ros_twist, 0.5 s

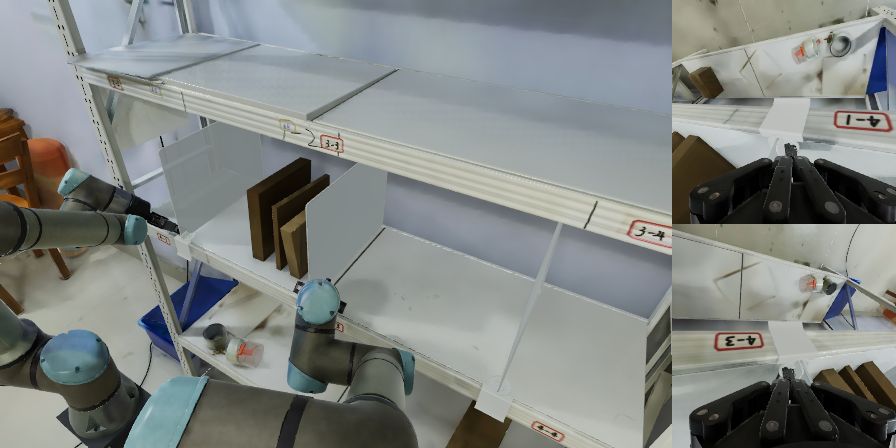R 423 1 22, 58 41 -70, -26 91 32, 0. L 422 502 21, 58 -41 -70, 26 91 -32, 0. Camera -161 -411 778, 68 43 -60, 53 -85 0

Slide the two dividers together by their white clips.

right_twist: {linear: {x: 0.001, y: 0.020, z: 0.000}, angular: {x: 0.00, y: 0.00, z: 0.00}}
right_gripper: {position: 0.000}
left_twist: {linear: {x: 0.000, y: -0.059, z: 0.000}, angular: {x: 0.00, y: 0.00, z: 0.00}}
left_gripper: {position: 0.000}
